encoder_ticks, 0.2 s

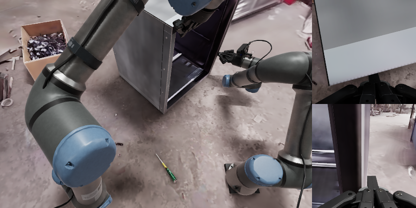R joints -92 -135 -103 37 139 -18, 711 -347 173, 65 73 -24, 75 -66 1, 0. L joints -136 -106 -45 -113 116 -76, 390 -48 551, 38 23 -90, 51 -86 0, 1. Camera -143 47 938, 53 -1 -85, 0 -100 1
998,509,877,2466,3626,1842,0,500,847,1531,765,3366,1183,1

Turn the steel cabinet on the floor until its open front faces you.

1005,513,869,2475,3620,1846,0,506,851,1528,769,3366,1190,1
